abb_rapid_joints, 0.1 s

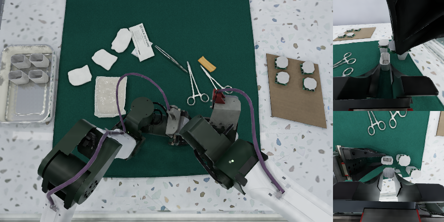R joints 46 93 63 -43 24 49, 259 -99 91, 49 -7 -87, -13 -99 1, 34. L joints -34 136 57 66 65 10, 291 -77 29, -17 -98 -6, -99 17 1, 27. Camera 160 8 843, 24 2 -97, 0 -100 -2
T_ROB_R: MoveAbsJ [46.0,92.5,62.9,-42.5,23.9,48.5], vmax, fine, tool0;
T_ROB_R: g_MoveTo 33.6;
T_ROB_L: MoveAbsJ [-34.1,135.9,57.1,66.2,65.2,10.3], vmax, fine, tool0;
T_ROB_L: g_MoveTo 27.5;

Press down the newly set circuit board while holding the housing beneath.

T_ROB_R: MoveAbsJ [43.2,97.8,65.3,-38.2,22.6,45.6], vmax, fine, tool0;
T_ROB_R: g_MoveTo 22.4;
T_ROB_L: MoveAbsJ [-34.1,135.9,57.1,66.2,65.2,10.4], vmax, fine, tool0;
T_ROB_L: g_MoveTo 14.9;
